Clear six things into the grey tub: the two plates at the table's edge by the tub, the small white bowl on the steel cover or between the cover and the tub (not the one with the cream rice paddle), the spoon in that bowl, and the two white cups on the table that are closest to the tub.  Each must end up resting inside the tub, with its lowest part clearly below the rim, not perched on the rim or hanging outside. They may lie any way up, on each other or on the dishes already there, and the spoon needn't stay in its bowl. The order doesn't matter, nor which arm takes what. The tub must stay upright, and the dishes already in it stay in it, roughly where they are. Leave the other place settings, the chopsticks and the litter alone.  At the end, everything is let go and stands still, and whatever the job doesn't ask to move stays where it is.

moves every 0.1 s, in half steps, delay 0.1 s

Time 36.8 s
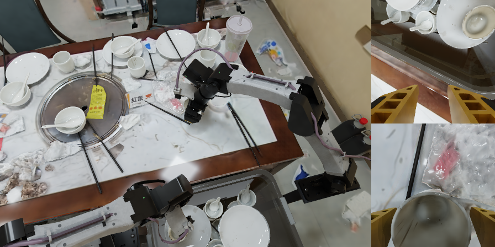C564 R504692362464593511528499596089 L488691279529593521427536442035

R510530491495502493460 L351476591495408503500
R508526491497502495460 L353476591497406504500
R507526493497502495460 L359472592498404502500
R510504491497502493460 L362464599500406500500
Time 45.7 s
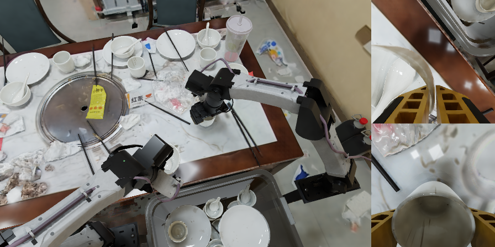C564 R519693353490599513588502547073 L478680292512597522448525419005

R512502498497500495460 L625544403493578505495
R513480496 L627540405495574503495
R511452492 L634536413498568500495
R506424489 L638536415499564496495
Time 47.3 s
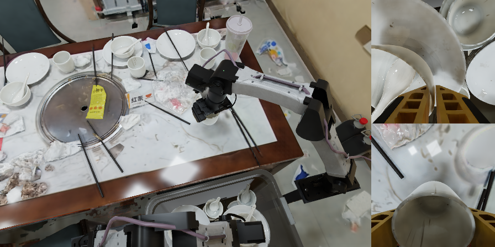C564 R521683351494599511589500546073 L540726252522598505403522489005

R499486504 L501518492496506499495
L497518493498506502495
R502504502 L495516493498506502495
R502504502 L495516493498506502495
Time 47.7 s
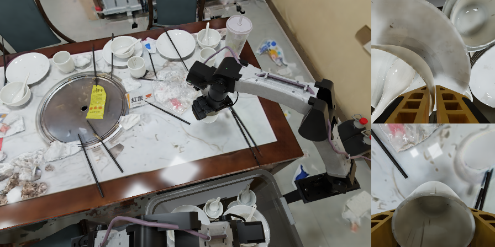C564 R521680351492599512589501546073 L541727252523597505403523489005

R502504500 L493516493497504504495
R502504500 L493516493497504504495
R502504500 L491516492497504504535
R502504500 L489516492497504504535
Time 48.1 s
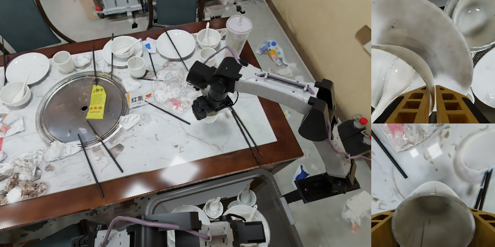C564 R521680351492599513589501546073 L541728251524597504403524490011

R502504500 L487514494497504504521
R502504500 L490506496
R502504500 L492502501
R502504500 L490502500
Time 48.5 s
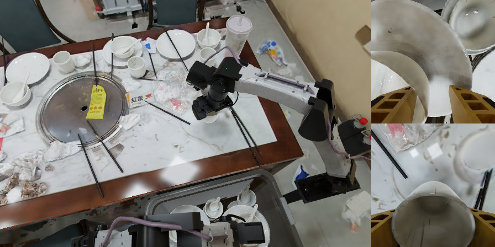C564 R521680351492599513589501546073 L541729250523597503403523492038

R502504500 L489502502
R502504500 L491502503
R502504500 L496500501
R502504500
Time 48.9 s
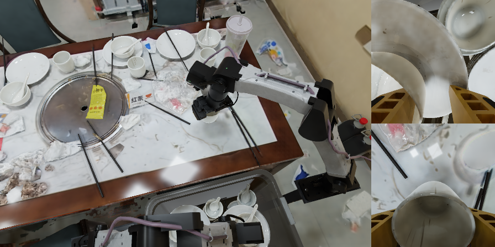C564 R521680351492599513589501546073 L540730250522597503403522492038

hold
hold
R500504498
R500504498
R500504500
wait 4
L502468502
L503438505
L496400512500496498500
L499370518499494492500
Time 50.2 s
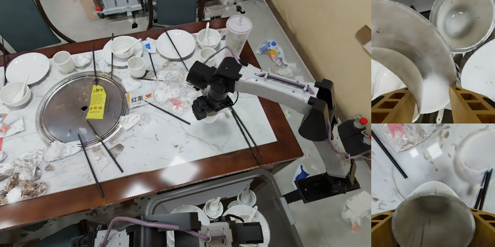C564 R521680351492599513589501546073 L536727250517598502402518492038

L481358531500490488500
L456360545500484488500
L420378558501478492500
L399394562501476494500
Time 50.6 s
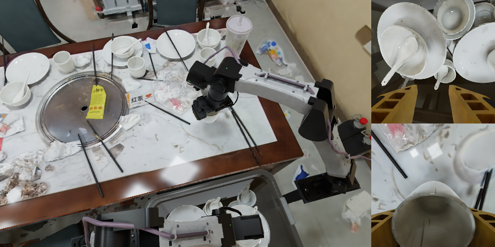C564 R521680351492599513589501546073 L530705254520598503403521487038

L386408566501470496500
L379414571501466496500
L377422573501460494500
L373428572503456494500
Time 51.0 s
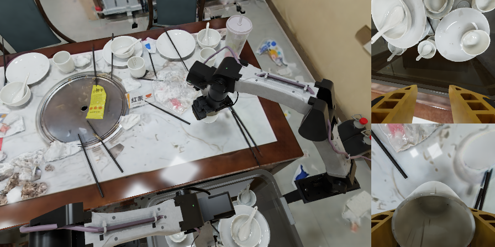C564 R521680351492599513589501546073 L509689265519598507407521471038

L371436572503450496500
L369442572502444498500
R498490465500486500490 L366448575502434498500
R495476432500474500490 L362452575502428498500
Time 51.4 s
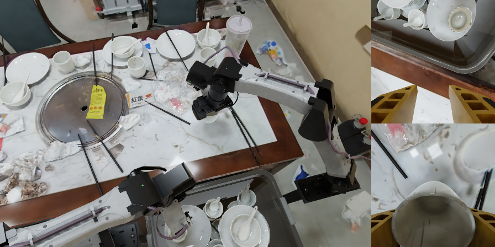C564 R521680351492599513589501546073 L483677278517598514423522440038

R494464388498456500490 L360456574502422498500
R487440360501442504490 L358458574502416498500
R485430342503432509490 L360460574502414498500
R487436334500428510490 L363454579506414499500
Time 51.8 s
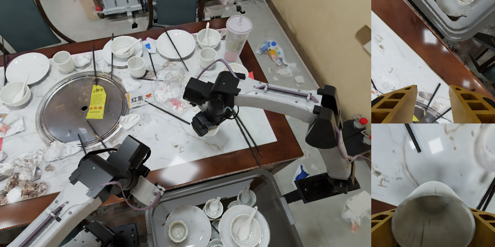C564 R519678331493599510575498566073 L457673289507598518460519410038

R489462330499426508490 L380454574508428499500
R489484330497424506490 L394464566506438499500
R493506331497422504490 L421474548504458501500
R495518333495422503490 L445478538504470501500
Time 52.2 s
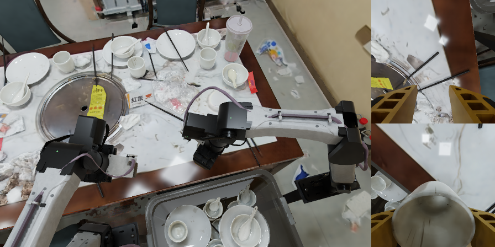C564 R517676307489599508548499588073 L440669298501598521494521402038

R498534340495424503490 L471478528504484501500
R499546346495426503490 L484480522506492501500
R501568358495430503490 L491480519506496501500
R503590369496434501490 L493482517506496501500
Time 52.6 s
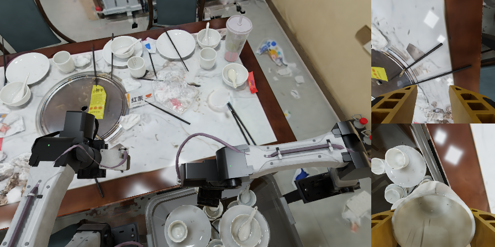C564 R513684278483599502507499600073 L436669300499598520502520402038

R508622388499444496490 L493482517506496501500
R516648403500450490490 L493482517506496501500
R520662426500462488490 L494486513
R520662442498470489490 L497492508
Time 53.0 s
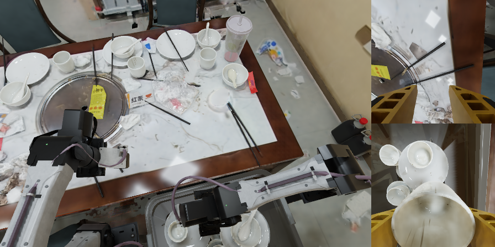C564 R511701263481598498484498599073 L435667301499598522503522403038

R517654460497480491490 L497496504
R515646470497486491490
R516628478497490491490
R515610482497492491490
